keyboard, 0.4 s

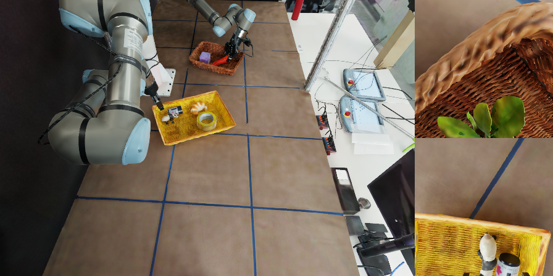R -255 847 808, 15 98 8, -47 0 88, 60. L 125 960 1350, -42 88 -20, 44 0 -90, 37. Camera 1004, -1 82 58, 100 1 0

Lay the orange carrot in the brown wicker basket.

R> d1 w1 x1 L> r1 x37
